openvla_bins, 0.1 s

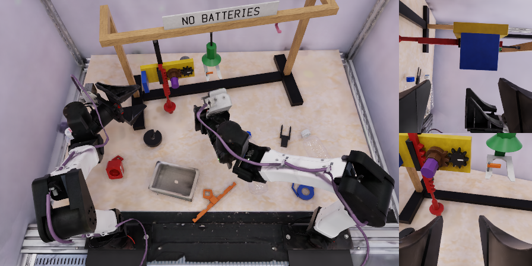R 14 -80 836, -32 -82 47, 95 -30 13, 44. L -190 -111 885, 60 -69 40, -5 -53 -84, 83. Camera 960, -4 -49 -87

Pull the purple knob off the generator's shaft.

128 128 128 128 128 128 126 131 125 130 128 128 128 239
